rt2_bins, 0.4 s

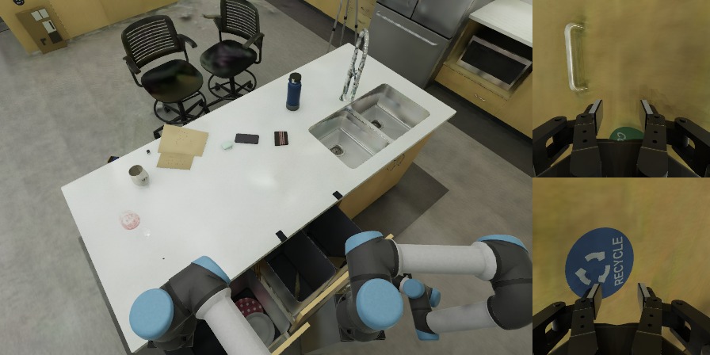R 247 -538 -131, 56 61 -57, -47 -33 -82, 40. L -180 -5 -130, 64 51 -57, 48 32 82, 40. Camera -127 4 1338, 55 -2 -84, -4 -100 0

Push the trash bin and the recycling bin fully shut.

0 136 134 128 128 128 128 134 135 133 128 128 128 128 134
